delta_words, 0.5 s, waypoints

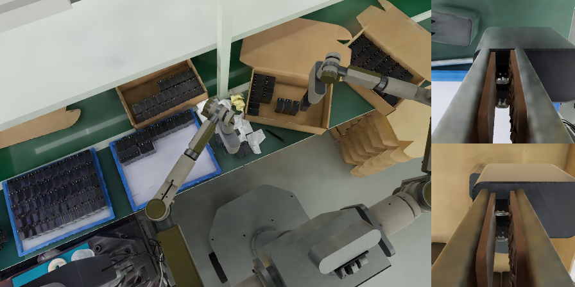R 406 1197 582, 0 100 0, -12 0 -99, 6. L 42 1215 373, 0 100 1, 42 1 -91, 6. Camera 1389, 0 96 29, 100 0 0

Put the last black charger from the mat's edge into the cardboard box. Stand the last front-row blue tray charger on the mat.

R right 29 down 22 away 20 cw 5 close 6 L right 19 down 16 near 4 tipaway 0 close 6
